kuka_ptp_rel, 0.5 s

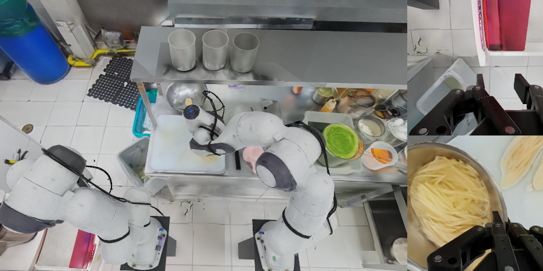R joints 26 21 14 -121 -28 142 0, 471 61 101, 18 -11 -98, -85 49 -22, 4. L joints 77 10 -12 -162 14 172 51, 168 620 6, 0 0 -100, 0 100 0, 43. Camera -97 39 1218, 46 1 -89, 3 -100 1

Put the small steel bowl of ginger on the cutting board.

R: PTP_REL {A1 -0.29, A2 0.20, A3 0.30, A4 0.08, A5 -0.05, A6 0.05, A7 -0.32}
R: GRIP(35.9)
L: GRIP(43.6)
